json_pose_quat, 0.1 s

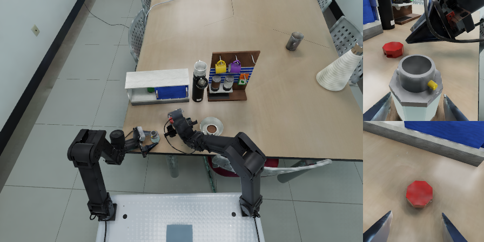R 403 -2 54, 75 29 -59, 38 -93 2, 56. L 338 118 22, 38 -90 -21, -92 -39 0, 62. Camera -88 -31 921, 50 0 -87, -3 -100 -2
{"right": {"position": [0.403, -0.002, 0.054], "rotation": [0.079, -0.875, -0.175, -0.444], "gripper": 0.056}, "left": {"position": [0.338, 0.118, 0.022], "rotation": [0.348, 0.646, -0.432, 0.525], "gripper": 0.062}}

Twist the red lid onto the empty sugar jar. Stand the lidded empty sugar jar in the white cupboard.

{"right": {"position": [0.406, 0.000, 0.058], "rotation": [0.085, -0.872, -0.168, -0.451], "gripper": 0.057}, "left": {"gripper": 0.063}}
